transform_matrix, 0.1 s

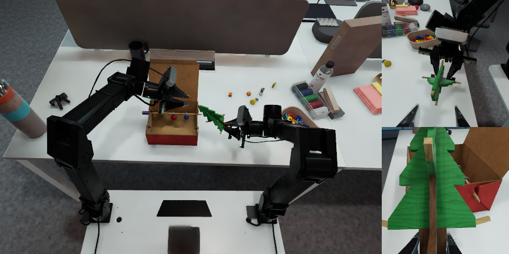R 308 -156 116, 23 94 -27, 97 -23 3, 22. L 326 3 254, -8 -96 -28, -100 6 7, 30. Camera -182 -1 871, 54 -2 -84, 0 -100 3
right matrix: 0.030 0.973 0.231 0.308 0.268 -0.230 0.936 -0.156 0.963 0.034 -0.267 0.116; gripper: 0.022
left matrix: 0.046 -0.996 -0.076 0.326 -0.287 0.059 -0.956 0.003 0.957 0.066 -0.283 0.254; gripper: 0.030

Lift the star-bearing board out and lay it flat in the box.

right matrix: 0.030 0.977 0.212 0.305 0.242 -0.213 0.947 -0.154 0.970 0.023 -0.243 0.118; gripper: 0.009
left matrix: 0.046 -0.996 -0.074 0.326 -0.287 0.058 -0.956 0.004 0.957 0.066 -0.283 0.254
